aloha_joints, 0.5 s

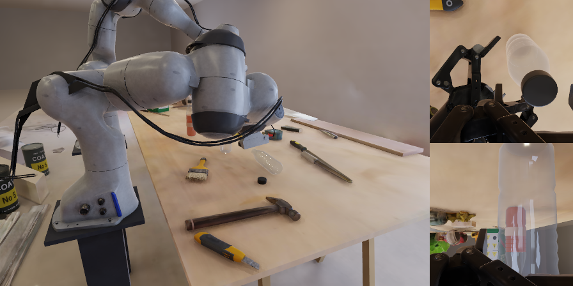R joints -56 79 69 -122 -19 147 -91, 500 5 95, -19 85 -49, -98 -22 0, 87. L joints -24 12 -7 -116 1 129 -1, 507 8 201, 0 1 -100, 53 85 1, 65. Camera 33 -1018 450, 35 87 -34, 93 -37 0
[-0.416, 0.215, -0.124, -2.027, 0.023, 2.243, -0.022, 0.75, -0.976, 1.376, 1.200, -2.135, -0.326, 2.558, -1.595, 1.00]

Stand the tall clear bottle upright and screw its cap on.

[-0.414, 0.208, -0.128, -2.032, 0.022, 2.241, 0.001, 0.75, -1.107, 1.302, 1.281, -2.133, -0.305, 2.412, -1.555, 1.00]
